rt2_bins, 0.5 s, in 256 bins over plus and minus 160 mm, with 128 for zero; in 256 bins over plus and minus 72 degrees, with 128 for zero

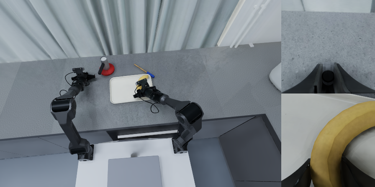R 359 -75 23, 62 34 -71, 42 -91 -7, 38. L 535 324 25, 86 5 -51, 6 -100 0, 15. Camera -178 -44 917, 50 -3 -87, -7 -100 -1

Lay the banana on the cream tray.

0 129 128 128 128 128 128 101 128 128 128 127 128 128 143
